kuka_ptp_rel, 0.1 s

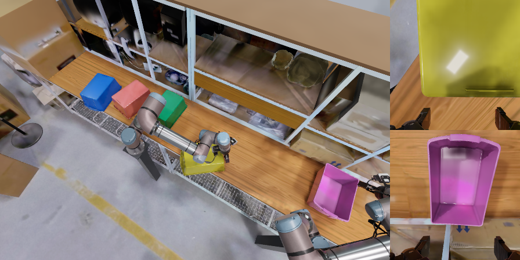R joints 45 -126 111 -95 -71 -42, 376 -766 405, 45 1 -89, 0 100 1, 87. L joints 8 -60 81 -120 -84 -28, 260 7 153, 12 -16 -98, 79 61 0, 88. Camera -303 -58 1479, 41 25 -88, 51 -86 0

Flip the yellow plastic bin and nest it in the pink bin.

R: GRIP(87.6)
L: PTP_REL {A1 0.02, A2 -0.06, A3 -0.16, A4 0.22, A5 0.00, A6 0.02}
